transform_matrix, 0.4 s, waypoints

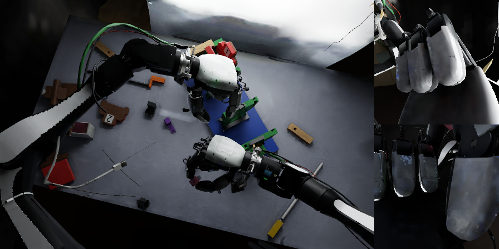R 233 42 180, -81 58 -11, -56 -82 -14, 15, tips 44 95 69, 47 53 74, 26 78 11, 41 75 -2, 54 74 -18. L 389 27 269, -80 -41 -44, 43 -90 6, 36, tips 39 -102 76, 40 -39 79, 23 -72 15, 36 -75 1, 52 -72 -12. Camera 174 47 985, 24 6 -97, 25 -97 0
right matrix: 0.168 -0.560 -0.811 0.233 0.056 -0.816 0.575 0.042 -0.984 -0.142 -0.106 0.180; gripper: 0.015; thumb: 0.044 0.095 0.069; index: 0.047 0.053 0.074; middle: 0.026 0.078 0.011; ring: 0.041 0.075 -0.002; little: 0.054 0.074 -0.018
left matrix: 0.419 0.429 -0.800 0.389 0.140 -0.901 -0.410 0.027 -0.897 0.059 -0.438 0.269; gripper: 0.036; thumb: 0.039 -0.102 0.076; index: 0.040 -0.039 0.079; middle: 0.023 -0.072 0.015; ring: 0.036 -0.075 0.001; little: 0.052 -0.072 -0.012

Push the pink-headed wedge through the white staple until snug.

right matrix: -0.119 -0.805 -0.581 0.290 0.129 -0.592 0.795 0.002 -0.985 0.019 0.174 0.204; gripper: 0.000; index: 0.047 0.052 0.074
left matrix: 0.419 0.429 -0.800 0.390 0.140 -0.901 -0.410 0.027 -0.897 0.060 -0.438 0.269; gripper: 0.034; index: 0.040 -0.038 0.079
